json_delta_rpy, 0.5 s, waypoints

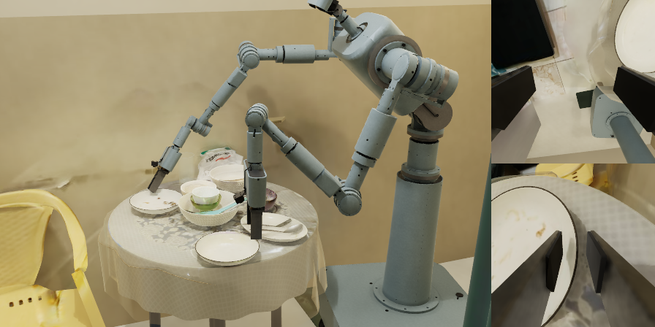R 777 -268 43, 52 32 -79, 19 -95 -25, 26. L 456 420 197, 1 3 -100, -1 -100 -3, 88. Camera 624 1774 882, -10 -93 -34, -99 11 0

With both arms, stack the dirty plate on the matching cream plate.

{"right": {"position": {"x": -0.1, "y": -0.6, "z": -3.1}, "rotation": {"roll": -0.1, "pitch": 0.0, "yaw": -0.4}, "grip": 0.12}, "left": {"position": {"x": -0.2, "y": 0.0, "z": -0.1}, "rotation": {"roll": 0.0, "pitch": 0.1, "yaw": 0.0}}}
